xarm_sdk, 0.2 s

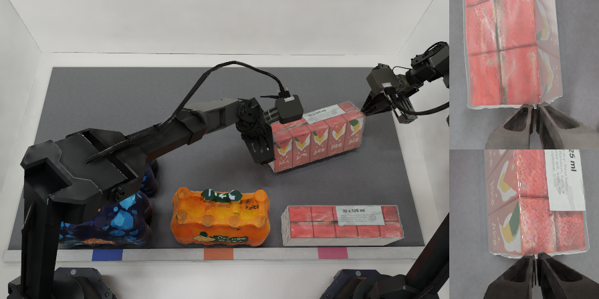R 449 -360 120, -11 48 -87, 96 26 2, 0. L 362 -117 118, 10 -47 -88, -98 -22 0, 0. Camera 5 -2 852, 42 -1 -91, 0 -100 1
right.set_servo_cartesian([449.0, -359.7, 119.7, 178.5, -29.3, 105.9])
right.set_gripper_position(0)
left.set_servo_cartesian([361.8, -116.5, 118.2, 179.8, -28.8, -77.1])
left.set_gripper_position(0)

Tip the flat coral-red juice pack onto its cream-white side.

right.set_servo_cartesian([425.0, -360.8, 120.0, 180.0, -30.3, 105.1])
left.set_servo_cartesian([352.1, -117.0, 117.9, 179.7, -29.7, -75.2])
